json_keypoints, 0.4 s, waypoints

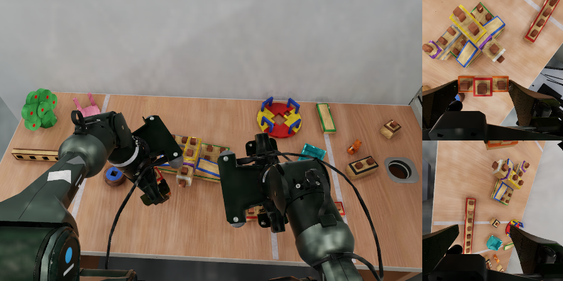R 202 -106 142, 46 10 -88, 86 21 47, 99. L 228 114 85, 16 -20 -97, -82 -58 -2, 95. Camera -112 -31 712, 58 3 -81, 6 -100 0
{"right": {"points": [147.1, -118.3, 247.9, 151.0, -118.2, 114.1, 253.1, -93.6, 169.8]}, "left": {"points": [209.0, 137.1, 200.9, 181.4, 80.5, 83.6, 275.3, 146.8, 85.9]}}

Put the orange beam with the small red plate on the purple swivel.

{"right": {"points": [147.2, -118.3, 248.0, 150.9, -118.2, 113.9, 253.7, -93.5, 170.3]}, "left": {"points": [202.0, 127.3, 245.0, 208.9, 81.1, 128.5, 253.5, 139.8, 131.2]}}
